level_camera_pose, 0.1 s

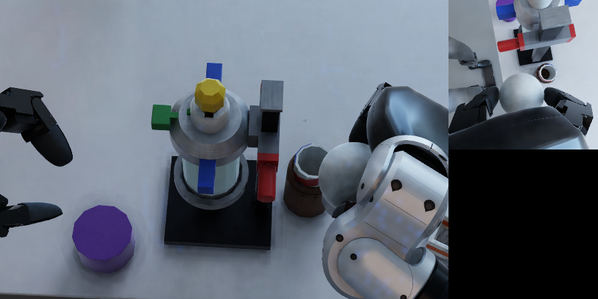R 111 687 333, -37 93 6, 23 2 97, 58, tips -17 40 128, -19 109 126, -50 35 57. L -132 648 308, 71 70 -8, 9 2 100, 36, tips 7 57 126, 9 101 133, 44 38 56. Camera 863, 0 89 46, 100 0 0
R528672333463593506523502597058t500500500i500500500m500500500 L467662327571570492509502600036t500500500i500500500m500500500

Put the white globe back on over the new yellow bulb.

R522656331462592502508501600015 L467662327571570492509502600041t500501500i500499500
